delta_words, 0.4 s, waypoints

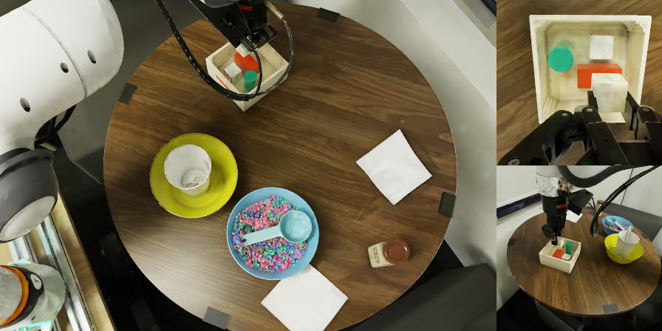R 0 719 504, -2 100 0, -65 -1 76, 29. Camera 827, 0 95 31, 100 0 0

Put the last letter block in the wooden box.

R right 6 down 47 away 10 tipright 1 close 25
